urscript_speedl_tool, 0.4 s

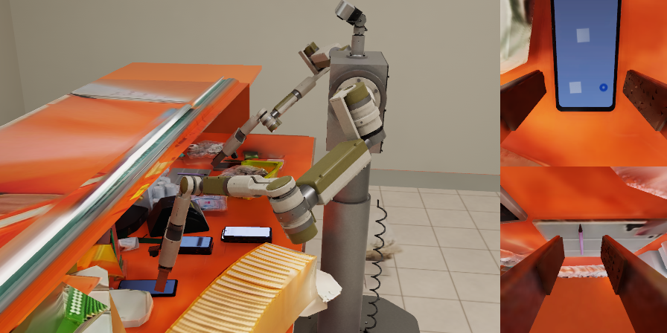R -150 805 2269, -66 75 9, -12 0 -99, 39. L -252 846 1381, -27 96 -1, -2 0 100, 84. Camera 884, 0 34 94, 100 0 0

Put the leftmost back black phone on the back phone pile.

speedl(in_tool([0.000, 0.000, 0.000, 0.00, 0.00, 0.00]), a=5) # right
rq_move(136) # right
speedl(in_tool([-0.005, 0.002, 0.014, 0.00, 0.00, 0.00]), a=5) # left
rq_move(0) # left
